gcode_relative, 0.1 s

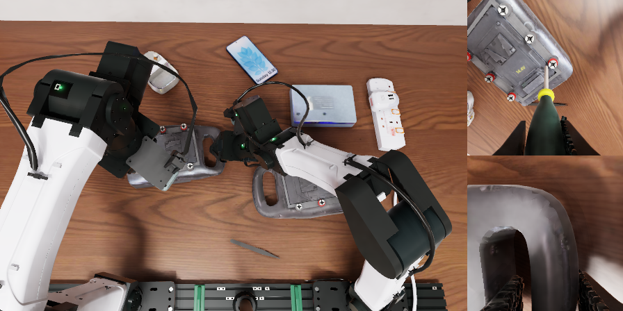R 342 55 42, 22 59 -78, 14 -81 -57, 33. L 260 201 237, 11 8 -99, -83 55 -5, 20. Camera 64 34 792, 33 -1 -94, 0 -100 1

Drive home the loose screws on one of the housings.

T1 G91 G1 X0.0 Y0.0 Z0.0 A0.0 B0.0 C0.0 S0.0
T2 G91 G1 X0.3 Y-0.4 Z0.5 A-1.2 B-0.6 C8.6 S0.0
